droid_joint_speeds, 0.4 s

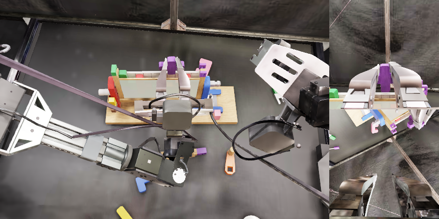R joints 10 -22 30 -55 79 -53, 137 -182 301, 76 25 -60, 9 88 47, 27. L joints -5 48 -14 93 105 -122, 165 -15 209, 97 13 21, 13 -99 -2, 15. Camera -168 -42 699, 42 5 -90, 11 -99 -1

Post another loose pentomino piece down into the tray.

[0.00, 0.00, 0.00, 0.00, 0.00, 0.00, 0.62, -0.01, -0.01, 0.03, -0.06, -0.05, -0.02, 1.00]
